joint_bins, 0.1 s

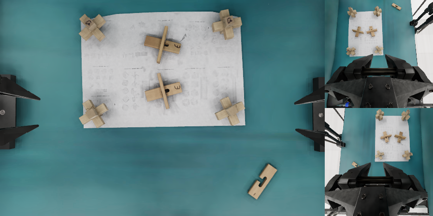R joints 0 -51 52 1 52 0, -6 -239 229, -2 61 -79, 100 2 -1, 42. L joints 1 -51 51 -2 52 2, -1 236 231, -1 -62 -79, -100 1 1, 43. Camera -4 6 698, 2 0 -100, 1 -100 0

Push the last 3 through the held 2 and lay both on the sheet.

done
